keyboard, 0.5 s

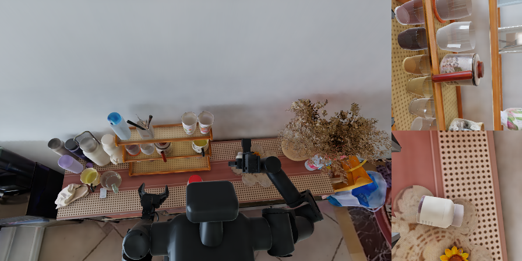R 259 1157 356, -5 97 25, 100 6 -2, 94. L -191 1081 237, 8 29 95, 100 2 -9, 107. Camera 1490, 1 90 44, 100 -1 0

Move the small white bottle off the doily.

R> d16 f5 w26 k6 e6 l1 x1
